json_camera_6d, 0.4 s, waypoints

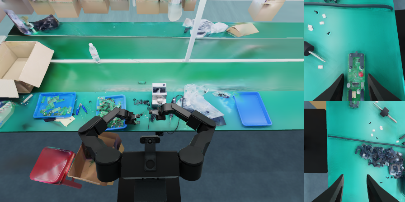R 44 137 1283, -35 47 81, -3 -87 50, 35. L -146 181 1353, 49 47 74, -6 86 -50, 36. Camera 1281, 2 -50 -87
{"right": {"position": [0.044, 0.137, 1.283], "rotation": [-0.935, -0.154, -0.318, -0.026, -0.868, 0.495], "gripper": 0.035}, "left": {"position": [-0.146, 0.181, 1.353], "rotation": [0.872, -0.200, -0.447, -0.061, 0.862, -0.504], "gripper": 0.036}}

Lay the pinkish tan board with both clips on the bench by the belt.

{"right": {"position": [0.044, 0.137, 1.283], "rotation": [-0.935, -0.154, -0.318, -0.026, -0.868, 0.496], "gripper": 0.036}, "left": {"position": [-0.146, 0.181, 1.354], "rotation": [0.874, -0.189, -0.447, -0.069, 0.864, -0.499], "gripper": 0.018}}
